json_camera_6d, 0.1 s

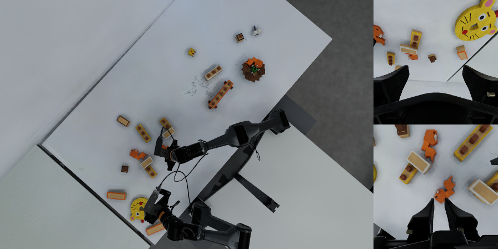R -88 150 1279, -28 12 95, 18 -97 17, 24. L -152 333 1158, -49 -26 83, -51 86 -3, 100. Camera 1340, 0 -4 -100
{"right": {"position": [-0.088, 0.150, 1.279], "rotation": [-0.944, -0.215, -0.249, 0.175, -0.970, 0.171], "gripper": 0.024}, "left": {"position": [-0.152, 0.333, 1.158], "rotation": [0.708, 0.437, 0.554, -0.505, 0.862, -0.034], "gripper": 0.100}}

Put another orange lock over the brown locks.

{"right": {"position": [-0.094, 0.150, 1.268], "rotation": [-0.933, -0.224, -0.281, 0.180, -0.968, 0.176], "gripper": 0.025}, "left": {"position": [-0.152, 0.333, 1.158], "rotation": [0.708, 0.437, 0.555, -0.505, 0.862, -0.035], "gripper": 0.100}}
